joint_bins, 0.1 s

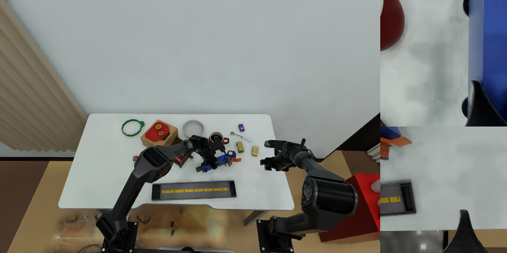R joints -12 86 -41 3 40 -12, 256 -338 201, 14 4 -99, -6 -100 -4, 44. L joints -42 138 -97 -22 38 41, 334 -89 103, 2 -38 -92, -93 -36 12, 23. Camera -110 18 1065, 57 1 -82, 0 -100 -1

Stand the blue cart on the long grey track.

138 133 123 138 129 136 205 141 122 144 97 135 146 0
